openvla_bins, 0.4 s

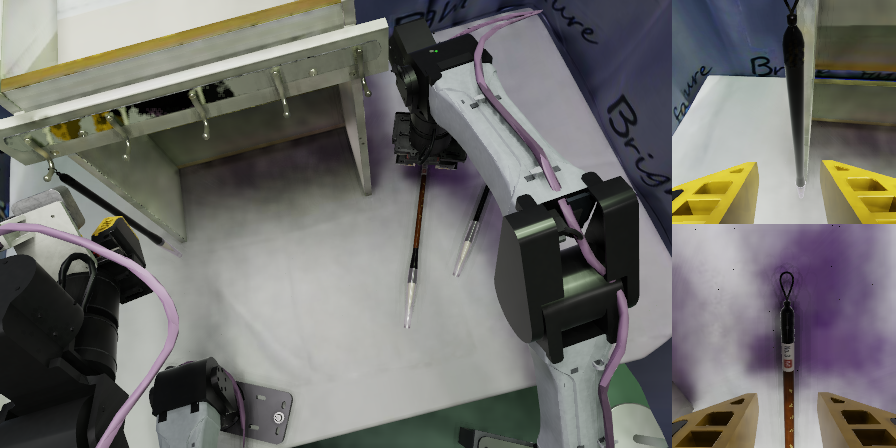R 139 -99 730, 12 26 96, 98 11 -15, 31. L -263 11 512, -31 -61 73, 93 -37 8, 32. Camera 719, -11 -34 -93

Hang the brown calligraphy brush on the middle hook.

128 128 128 128 128 128 86 128 128 128 128 129 129 86
